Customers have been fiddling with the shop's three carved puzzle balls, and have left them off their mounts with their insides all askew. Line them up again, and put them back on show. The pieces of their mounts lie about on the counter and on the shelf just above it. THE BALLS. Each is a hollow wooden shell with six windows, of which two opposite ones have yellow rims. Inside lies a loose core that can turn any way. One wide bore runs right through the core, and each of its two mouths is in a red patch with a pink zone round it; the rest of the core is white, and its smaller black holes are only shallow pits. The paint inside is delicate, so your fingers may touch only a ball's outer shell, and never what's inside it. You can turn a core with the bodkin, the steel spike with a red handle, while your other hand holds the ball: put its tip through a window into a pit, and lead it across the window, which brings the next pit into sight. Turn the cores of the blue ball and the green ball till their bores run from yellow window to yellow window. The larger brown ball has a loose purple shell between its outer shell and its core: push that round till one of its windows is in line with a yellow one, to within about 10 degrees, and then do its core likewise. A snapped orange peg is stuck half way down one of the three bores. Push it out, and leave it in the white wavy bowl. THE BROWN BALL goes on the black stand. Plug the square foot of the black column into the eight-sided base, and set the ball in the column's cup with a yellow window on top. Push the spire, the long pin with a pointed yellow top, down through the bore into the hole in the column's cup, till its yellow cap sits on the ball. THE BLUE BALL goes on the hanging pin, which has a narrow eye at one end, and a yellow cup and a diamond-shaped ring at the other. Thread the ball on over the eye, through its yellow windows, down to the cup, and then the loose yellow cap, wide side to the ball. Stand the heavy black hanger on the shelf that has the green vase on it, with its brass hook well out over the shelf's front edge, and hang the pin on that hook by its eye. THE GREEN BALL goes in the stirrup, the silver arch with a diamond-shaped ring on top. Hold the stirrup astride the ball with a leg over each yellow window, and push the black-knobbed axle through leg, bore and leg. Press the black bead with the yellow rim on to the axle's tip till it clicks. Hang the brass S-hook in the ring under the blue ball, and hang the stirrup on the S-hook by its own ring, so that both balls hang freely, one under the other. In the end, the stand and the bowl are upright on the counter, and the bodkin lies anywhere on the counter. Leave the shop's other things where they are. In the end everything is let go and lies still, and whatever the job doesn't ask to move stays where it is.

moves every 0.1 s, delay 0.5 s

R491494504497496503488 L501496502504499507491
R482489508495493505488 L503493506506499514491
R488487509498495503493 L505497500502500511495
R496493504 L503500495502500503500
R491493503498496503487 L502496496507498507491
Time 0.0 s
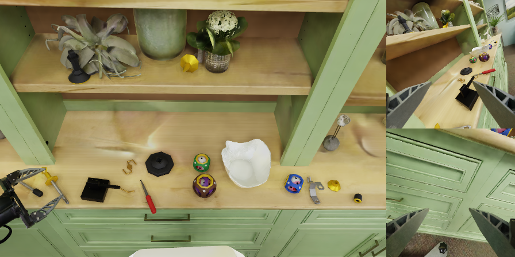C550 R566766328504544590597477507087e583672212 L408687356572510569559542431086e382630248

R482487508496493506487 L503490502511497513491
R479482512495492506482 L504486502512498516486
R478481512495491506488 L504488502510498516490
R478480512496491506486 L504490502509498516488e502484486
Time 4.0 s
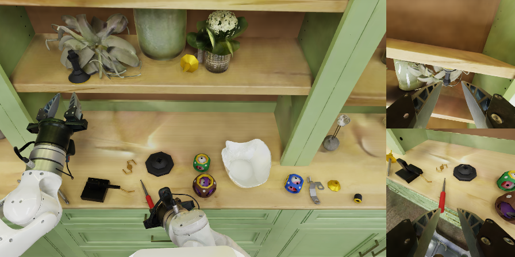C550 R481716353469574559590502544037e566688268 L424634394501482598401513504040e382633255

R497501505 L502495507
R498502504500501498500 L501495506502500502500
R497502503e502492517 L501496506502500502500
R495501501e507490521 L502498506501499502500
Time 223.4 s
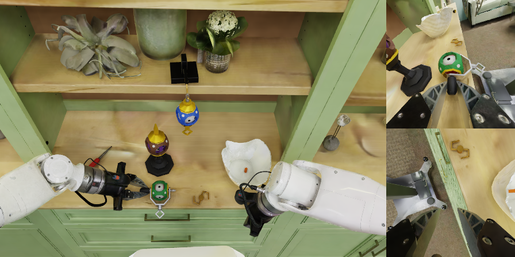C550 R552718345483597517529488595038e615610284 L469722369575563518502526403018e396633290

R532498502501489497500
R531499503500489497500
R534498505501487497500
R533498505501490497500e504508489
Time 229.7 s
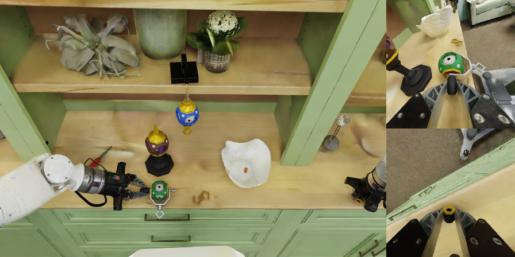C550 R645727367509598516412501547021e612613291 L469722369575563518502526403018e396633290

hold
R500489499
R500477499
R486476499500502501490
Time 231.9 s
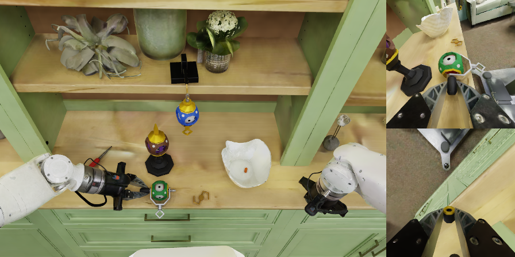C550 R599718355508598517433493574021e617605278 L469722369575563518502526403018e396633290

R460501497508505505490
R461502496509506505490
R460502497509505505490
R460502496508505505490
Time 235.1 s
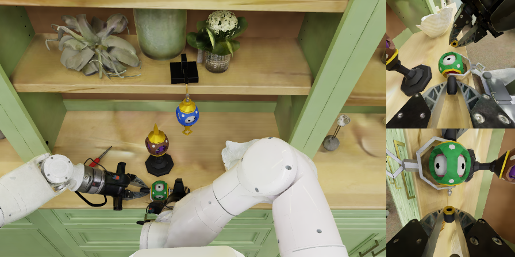C550 R501720369514563576497423564021e542614321 L469722369575563518502526403018e396633290

R497502503e490499497
R498500502e492497498
R500498503
R501498504
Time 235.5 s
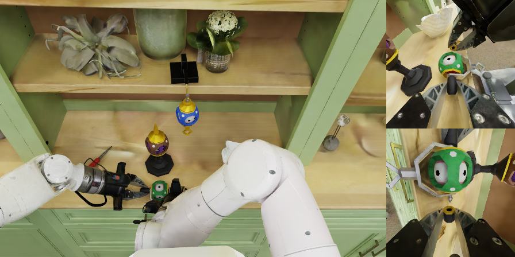C550 R499721370514562577498423563021e536613320 L469722369575563518502526403018e396633290

R500498503
R500498503
R500499502
hold
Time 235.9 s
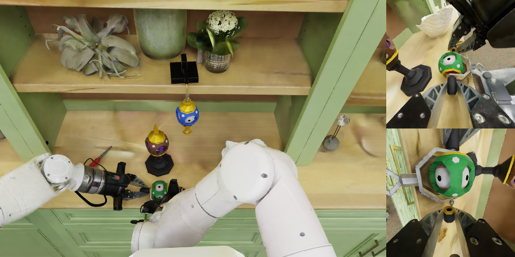C550 R498722370515563576498423564021e534613320 L469722369575563518502526403018e396633290

hold
hold
hold
R499500500
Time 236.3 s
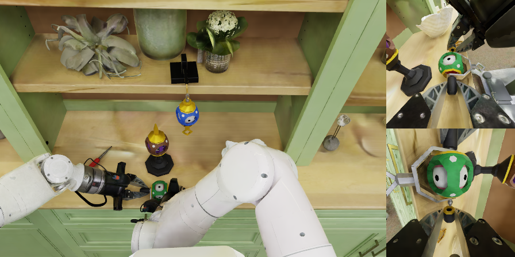C550 R498722371516562577498423563021e534613320 L469722369575563518502526403018e396633290

R497500501
R495501500
R493501500
R492501499
R492501499
R494501498
R494501498
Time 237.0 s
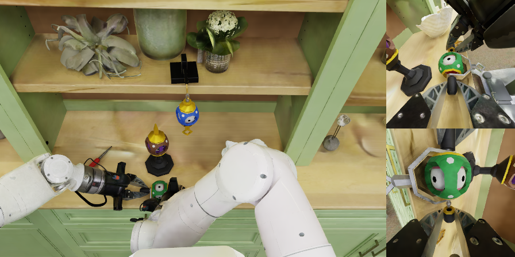C550 R498721372516562577499422563022e533613319 L469722369575563518502526403018e396633290

R493501499
R494500499
R494500499
R493501499
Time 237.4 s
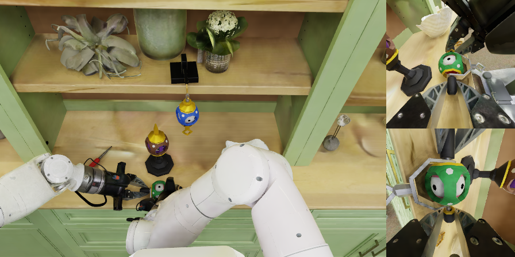C550 R495722371516562577498422563022e531614319 L469722369575563518502526403018e396633290

R493501499
R493500499
R493500499
R494500499
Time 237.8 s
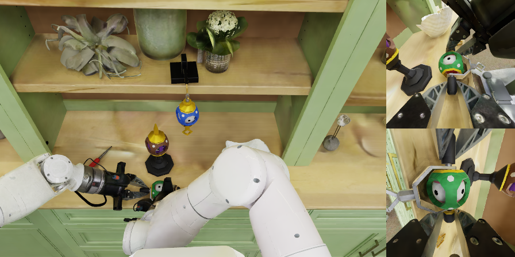C550 R494722371516562577498422563022e530614319 L469722369575563518502526403018e396633290

R496501499
R497501499
R499500499
R501500499
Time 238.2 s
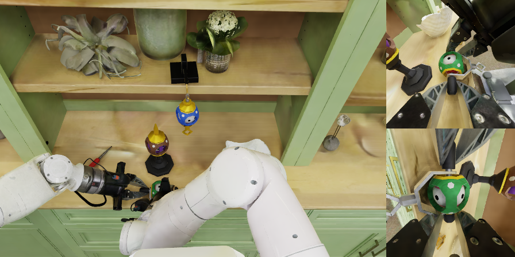C550 R492722371516562577498422563022e529615318 L469722369575563518502526403018e396633290

hold
hold
hold
hold
hold
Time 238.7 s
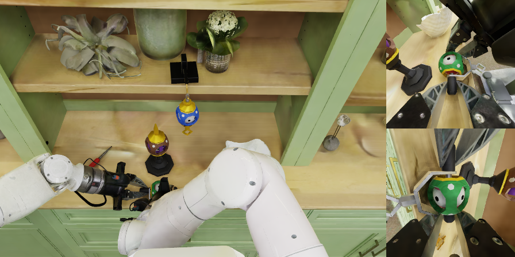C550 R492722371516562577499422563022e529615318 L469722369575563518502526403018e396633290

hold
hold
R499500499500500500514 L500501500500500500517
R499500500500500500513 L500501500500500500517
R498496493500500500509 L490494499500499500513
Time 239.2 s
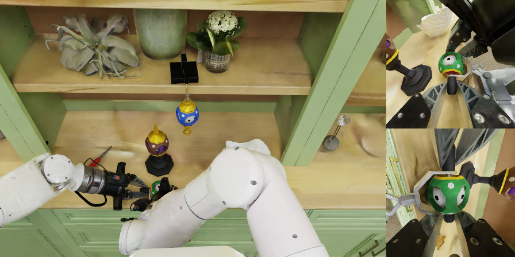C550 R492722371516562577499422563022e529615318 L469722369575563518502526403018e396633290

R497492487 L481486497
R496490484498498500500 L476482497503501503500
R497490485498498501500 L477481496506504506500
R501489485497497501500 L483486495508508509500
R501489484496496501500 L488491495509510511500
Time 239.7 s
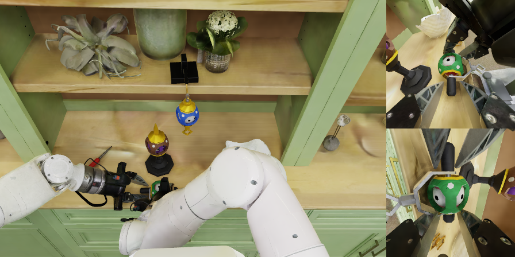C550 R492721371516562577499422563033e529614318 L469721368576563518501525403034e395632289

R505492489494494501500e514476499 L494495494509511512500
R508497493492492501500e519474499 L495496495509510513500
R513497498491492500494 L495496495510510513500
R514498499491493500494 L496496495510511512500
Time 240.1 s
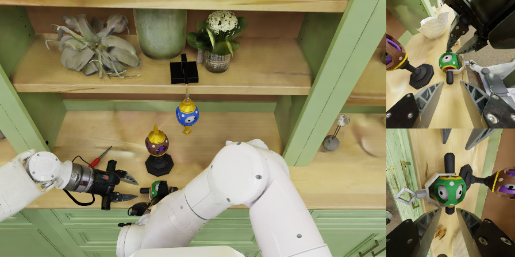C550 R491717364513564575498424565033e531609318 L460715366571568517493531405034e392628285

R514498501491493501500 L496496495509511512500
R514499501491493501500e516472492 L496496495509510512500
R514497502491494499500e506469488 L495496495510510512500
R512493504492493497500 L495497494510511512500
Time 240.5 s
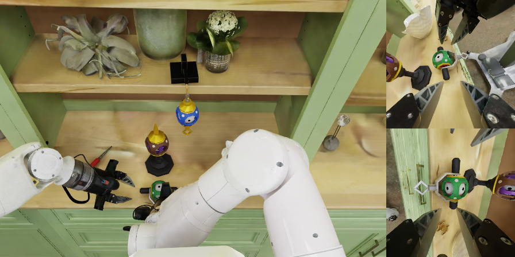C550 R493715361504573569491432573031e538601318 L458713363560578516471540413034e390624282

R509492504492493496500 L496497494509511512500
R508492503492494495500 L496497494509511512500
R504490504493495495500 L496497495509511512500
R502489503493495495500 L496497495509510512500
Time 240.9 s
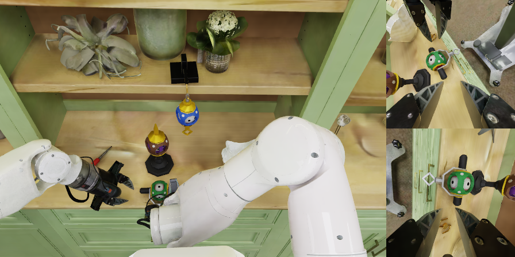C550 R497715360496582557483443580028e546592316 L457712361548586518451544425034e389621280

R502490504493495494500 L496496495510510512500e497503493
R504490506494495493500 L496496494510511512500e497503493
R506492508494495492500 L498496494509511512500
R507493508494495492500 L497497494509511512500
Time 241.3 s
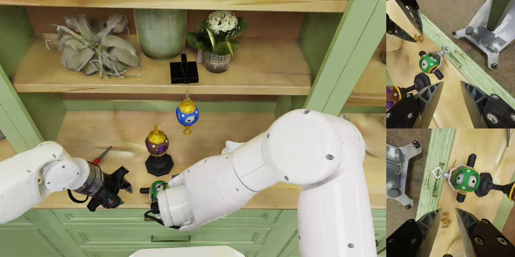C550 R499713359497589545471456585028e547584313 L455711358535591523431541440034e388620278

R508494509494496493500 L497497494509511512500
R509495509494496493500 L496497494509510512500
R512498511494495492500 L497497494510511512500
R514500512494495492500 L497497494509511512500
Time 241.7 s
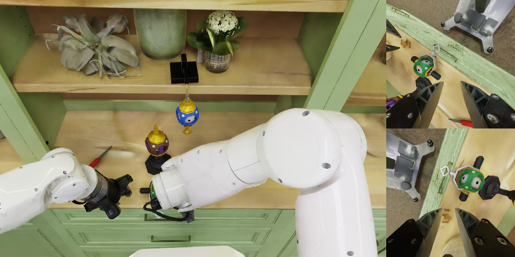C550 R500711358503594534460470586028e543580310 L454710356522593530416534458034e387620276

R513503512494496493500 L497498493508510511500
R511504510496497495500 L498497495508509510500
R508504508497498497500e501509506 L498499495506506507500
R507504506498498497500e503509507 L498499496504504505500
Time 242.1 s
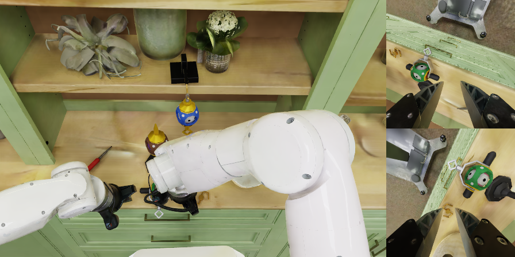C550 R504709359511596525450484585028e538580308 L453709354511591540405522476034e386620275

R503504506498499499500 L497500497503504505500
R502505504498499499500 L498500498503504504500
R504504506 L498500498503504504500
R505504506499499498500 L498500497503503505500
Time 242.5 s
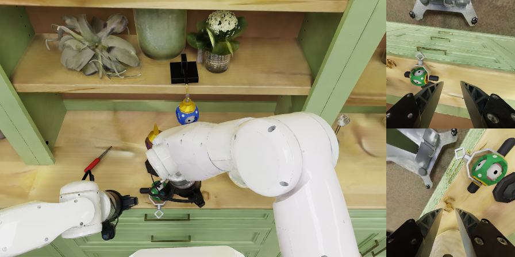C550 R509711362518597518444495583028e535582309 L452707351504587549401510491034e386620274

R504503505 L499500497502503504500
R501502504 L501501499e499504498
R500501503
R500500503 L498500501
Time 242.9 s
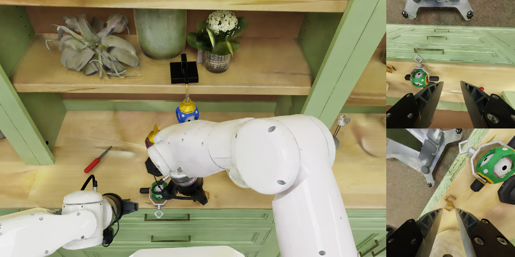C550 R510712363519597516443498582028e535585311 L451707351501585553400503497034e386620274

R501500502 L498500501
R501500502 L498499502
L499499501
hold
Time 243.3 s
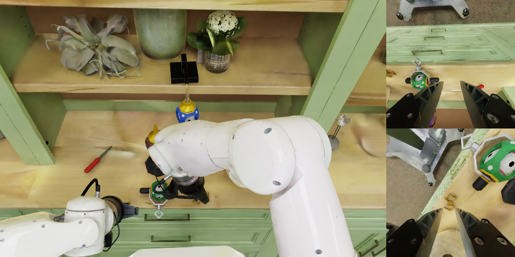C550 R511713364521597515442499581028e535586311 L452707350500584554400500500034e386621274

hold
hold
hold
hold
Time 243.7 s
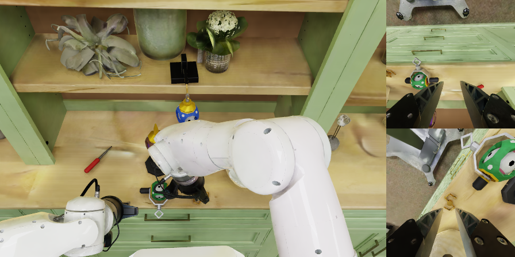C550 R511713364521597516442499581028e535586312 L451707350499584554400500500034e385621273

R502510501
R503519502
R504515500
R503512501
R503513503e506513507
R503514500e507514508
R500509498
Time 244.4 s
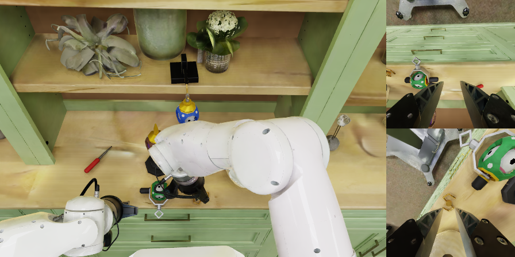C550 R512717365521597516442499581028e535588313 L451707350499584554400500499034e385621273

R499507499
R500506501
R501507501
R502506501
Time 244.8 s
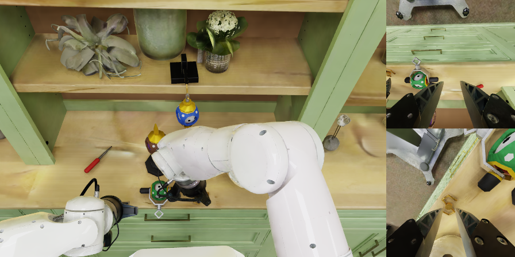C550 R514722366521596516442499581028e535592315 L451707350499584554400500499034e385621273

R502507501
R502507500
R501504500499500500480
R500501500499500500480e504504502
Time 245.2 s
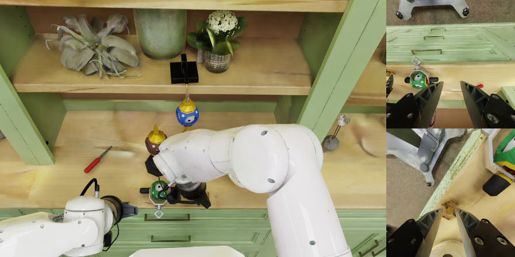C550 R514724366521597516442499581028e536595316 L451707350499584554400500499034e385621273

R500500501500500500490
R498500499500500500492
R499500499500500500492
R499500499500500500492
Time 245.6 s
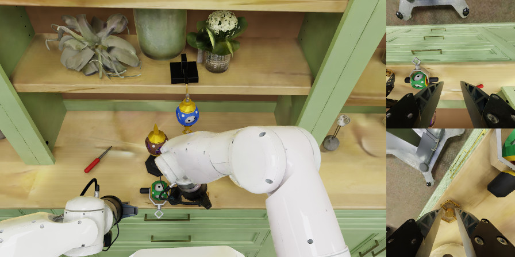C550 R514727366521597515442500581018e536596317 L451707350499584554400500499034e385621273

hold
hold
hold
hold
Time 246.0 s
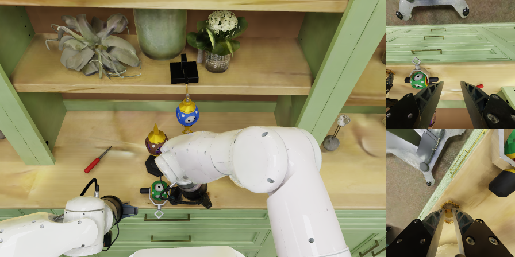C550 R514727367521596516442500581017e538596317 L451707350499584554400500499034e385621273

R500488499
R500477499
R498470500499502506490
R496470498497504512490
R496473498497506515490
R494478496497506517490
R495481497496506518490e545494496 L504501500500500500496
R495482500496507517490e544500496 L507502500
R494482502496507517490 L510502499
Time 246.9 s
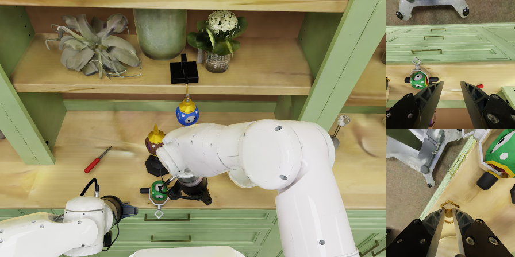C550 R513717366514598513445497583017e544590315 L451707350499584554400500499034e385621273

R493483500496506518490 L511503499
R495484501496506518490 L513503499
R495484502496507517490 L515503499
R494484503496507517490 L516503499
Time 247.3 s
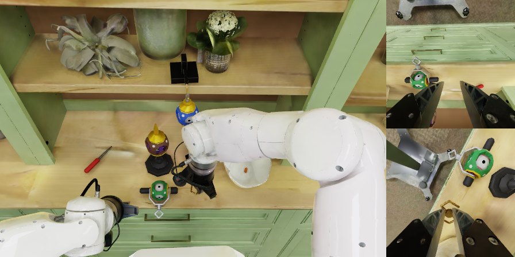C550 R511708366490599507455489589017e560586313 L452707350499584554400500499031e386621275

R495483504496506517490 L517503498
R496482506497507517490 L517504498500499500500
R496482507497508517490 L518504499
R495483506496507518490e527519492 L519504498
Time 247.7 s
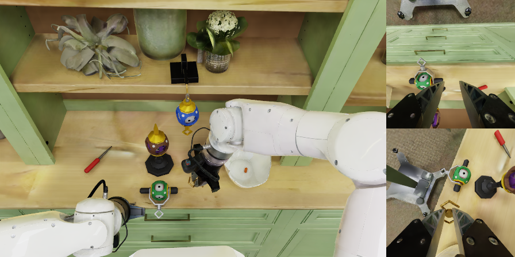C550 R508701367466594503467485593017e574588311 L457708350499584554400500499031e389622280

R496483506496507518490e524521493 L519504498
R496483510497507518490 L519504498
R496483513497507517490 L518504499
R497483513496507517490 L517504499
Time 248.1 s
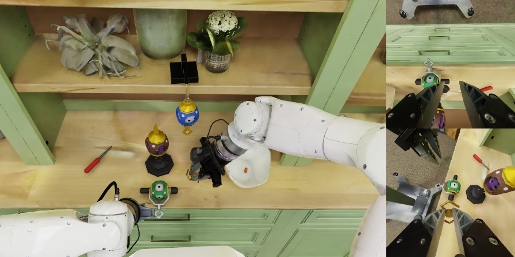C550 R505694368444583502480484597017e585593309 L464709349499584555400500498031e393623288

R497483512496507517490 L517505499
R497484509496507517490 L516505499
R497484506497507517490 L515505500e518495516
R498485505497507516490 L511506501e516492514
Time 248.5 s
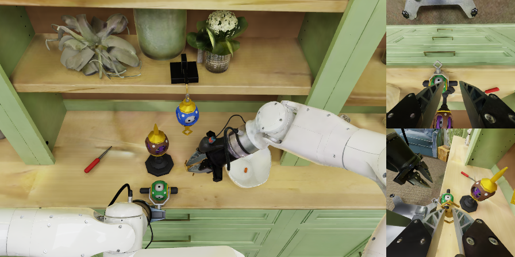C550 R503686371424565504494486599017e593600306 L471710349499584555400500498031e398625295

R497487504496506514490 L507505503
R496492501497503510490e507516497 L503505502
R498495503499502507490e504513499 L502504501
R500496507499502505490 L501504500
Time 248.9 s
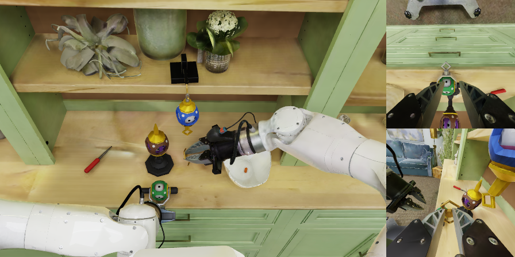C550 R501678375411545509506492599017e598607305 L477712349499584554400500498031e404625300

R501497508499501503490 L501503501e506492505
R500497507500501503490 L501503501e507489506
R500497507500501503490 L500501502
R501498507499501503490 L500502501
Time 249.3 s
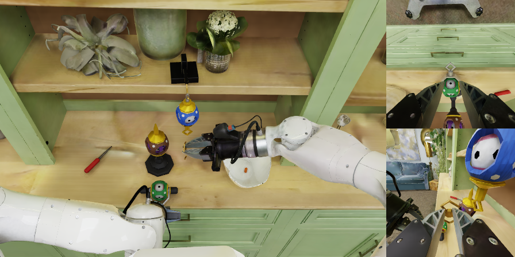C550 R500674376406531513513498599017e600612304 L479714350499584555400500498031e407624303

R501498507 L500502501
R500500504
Le504496503
Le504496503
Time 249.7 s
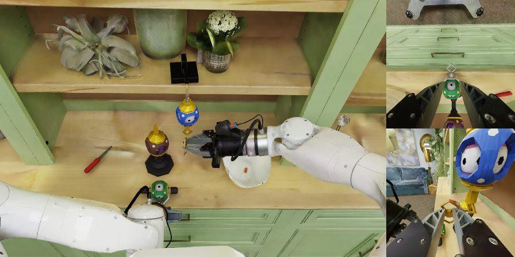C550 R500672379405526514515500599017e600614304 L480715350499584555400500498031e409622305

hold
hold
hold
hold
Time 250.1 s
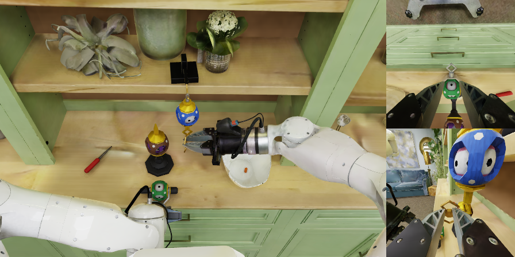C550 R500672380404525515515501599017e599615305 L480715350499584554400500498031e409621305

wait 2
R501501503 L500505503
R502502506 L500509506
R502503507 L500513508
R502504507 L500515508
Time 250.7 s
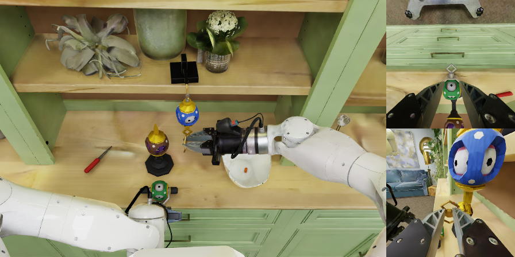C550 R500672381404525515515500599017e599615305 L480715350499584554400500498031e410621305

R501505507 L500515507
R501506506 L500514506
R501504503 L500508504
R501504504 L499507503
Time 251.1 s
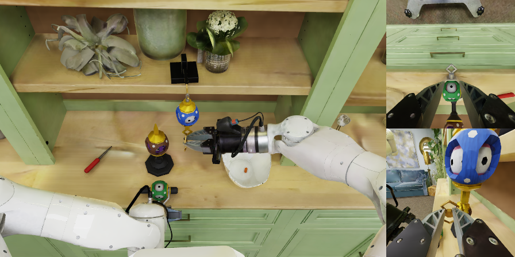C550 R500672383404525515515500599017e598616306 L480718353499584555400500498031e410622306

R501504506 L500507504
R501504504 L500506503e504500503
R501504504 L500505502
R501504505 L500504502
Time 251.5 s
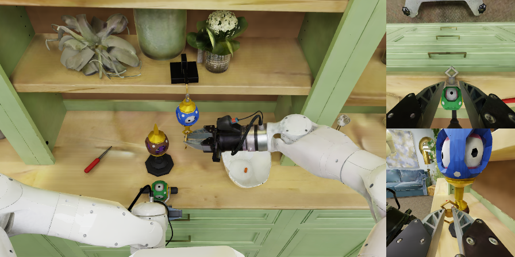C550 R501674385404525515515500599017e596618308 L480723355499584554400500498031e412624307

R501504505 L500504502
R501503504 L500504502
R501502503 L500504502
R500502502 L500503501
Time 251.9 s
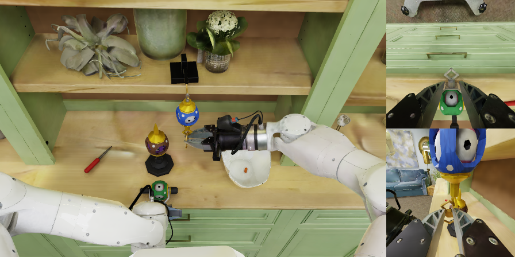C550 R501675387404525515515500599017e594619309 L480725357499584554400500498031e413625307

L500503501
R500501499500500499517 L500502500500500500469
R500500499500500499517 L500501499500500500469
R500500498500500499512 L500501499500500500484
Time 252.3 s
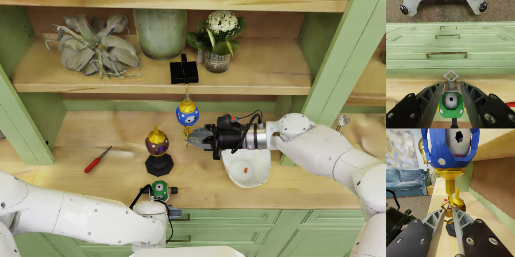C550 R501677388404525515515500599017e593620310 L479726358499584554400500498031e413625308

R499501498 L500501499500500500487
R500501498 L500501499499500500487
L500501499499500500487
hold
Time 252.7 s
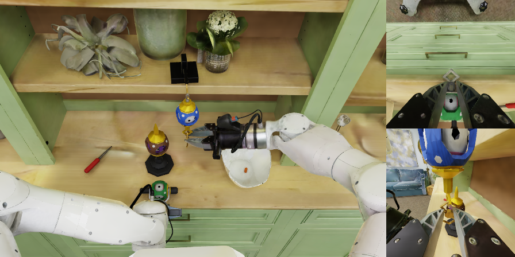C550 R501677389405525515516500599031e593620310 L479727358499584554400500498014e413625308

hold
hold
hold
hold
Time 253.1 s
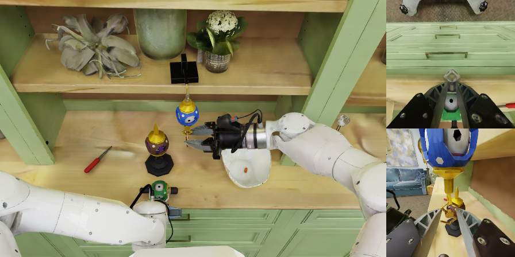C550 R501677389405526515516500599032e593620310 L480727358499584554400500498014e413625308

R506498499500500500505 L501490501497496499490
R513497498500500500505 L501480502495493498490
R516496498500500500509 L503478508494489496490
R516496498500500500507 L504482511492485495490
R516496498500500500509 L504485512491484495490
R518496498500500500507 L506486512491484495490
R520498498500501500510 L505488511490484495490
